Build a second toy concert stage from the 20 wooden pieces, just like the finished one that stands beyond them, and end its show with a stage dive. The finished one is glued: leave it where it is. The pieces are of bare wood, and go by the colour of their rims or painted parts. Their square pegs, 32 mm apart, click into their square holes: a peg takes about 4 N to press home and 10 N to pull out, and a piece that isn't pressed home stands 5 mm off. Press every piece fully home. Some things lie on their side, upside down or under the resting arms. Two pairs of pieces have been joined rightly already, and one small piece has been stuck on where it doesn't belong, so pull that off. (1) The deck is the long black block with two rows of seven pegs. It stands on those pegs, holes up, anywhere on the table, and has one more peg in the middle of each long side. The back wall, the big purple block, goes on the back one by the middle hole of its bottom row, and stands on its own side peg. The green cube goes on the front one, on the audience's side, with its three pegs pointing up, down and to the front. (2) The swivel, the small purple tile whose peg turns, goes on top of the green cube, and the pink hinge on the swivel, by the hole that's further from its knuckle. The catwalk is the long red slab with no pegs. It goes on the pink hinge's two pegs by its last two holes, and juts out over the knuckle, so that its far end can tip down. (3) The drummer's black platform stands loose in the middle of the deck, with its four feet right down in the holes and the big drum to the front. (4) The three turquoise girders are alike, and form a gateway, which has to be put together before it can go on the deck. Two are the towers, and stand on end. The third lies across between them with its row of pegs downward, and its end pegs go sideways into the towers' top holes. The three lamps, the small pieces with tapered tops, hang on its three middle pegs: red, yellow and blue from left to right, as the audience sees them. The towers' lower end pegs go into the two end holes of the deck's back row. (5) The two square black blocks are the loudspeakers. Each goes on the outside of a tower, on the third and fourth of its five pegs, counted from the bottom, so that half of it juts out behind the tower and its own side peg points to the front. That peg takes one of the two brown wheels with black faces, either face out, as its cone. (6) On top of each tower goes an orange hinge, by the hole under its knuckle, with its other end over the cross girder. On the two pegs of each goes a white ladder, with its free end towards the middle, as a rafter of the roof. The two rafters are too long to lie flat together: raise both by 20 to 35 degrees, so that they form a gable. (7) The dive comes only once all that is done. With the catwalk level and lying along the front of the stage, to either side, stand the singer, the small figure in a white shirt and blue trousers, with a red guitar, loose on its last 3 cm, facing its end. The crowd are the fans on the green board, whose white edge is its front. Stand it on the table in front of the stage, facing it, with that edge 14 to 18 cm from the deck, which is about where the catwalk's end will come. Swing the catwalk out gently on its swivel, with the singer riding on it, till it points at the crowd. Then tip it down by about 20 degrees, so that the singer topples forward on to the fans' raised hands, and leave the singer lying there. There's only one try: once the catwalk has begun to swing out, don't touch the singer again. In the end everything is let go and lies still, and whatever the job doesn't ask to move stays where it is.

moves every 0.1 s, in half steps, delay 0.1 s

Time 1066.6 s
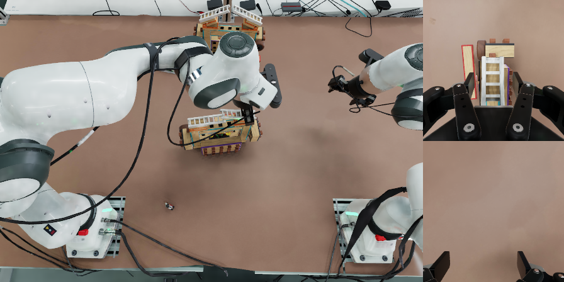C571 R613713369495596526586518451088e711634280 L524695342519598502513500401055e408599288

L516540506
L516530508
L514520508
L512512508
